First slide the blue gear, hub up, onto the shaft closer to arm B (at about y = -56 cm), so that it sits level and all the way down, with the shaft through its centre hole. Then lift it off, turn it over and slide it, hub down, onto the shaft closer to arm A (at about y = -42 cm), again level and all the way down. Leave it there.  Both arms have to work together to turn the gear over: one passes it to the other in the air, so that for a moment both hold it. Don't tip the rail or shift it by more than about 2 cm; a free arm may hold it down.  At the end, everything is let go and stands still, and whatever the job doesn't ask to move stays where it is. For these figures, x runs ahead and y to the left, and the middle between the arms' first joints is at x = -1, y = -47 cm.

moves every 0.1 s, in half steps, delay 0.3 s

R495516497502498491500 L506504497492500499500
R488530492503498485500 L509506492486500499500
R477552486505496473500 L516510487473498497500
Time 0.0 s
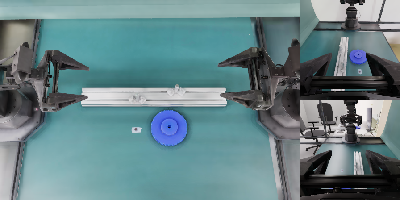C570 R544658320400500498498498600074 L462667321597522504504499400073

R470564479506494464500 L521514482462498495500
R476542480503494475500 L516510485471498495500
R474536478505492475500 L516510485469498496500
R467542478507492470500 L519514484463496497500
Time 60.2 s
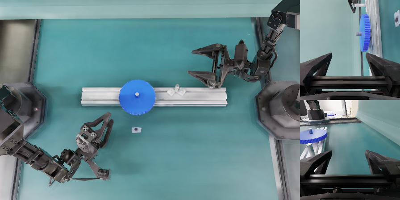C570 R535716362402501519519500598073 L472709310563500577498600501073

done
